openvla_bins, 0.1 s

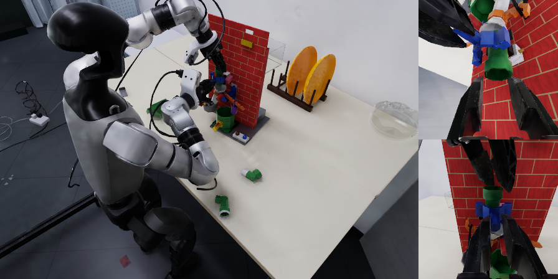R 4 -179 841, 62 -59 52, 79 44 -43, 11. L 40 -227 847, 50 59 64, -9 -70 71, 27. Camera 683, 0 -70 -72

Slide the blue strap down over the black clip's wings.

129 126 129 128 128 128 0 128 128 128 128 128 128 0
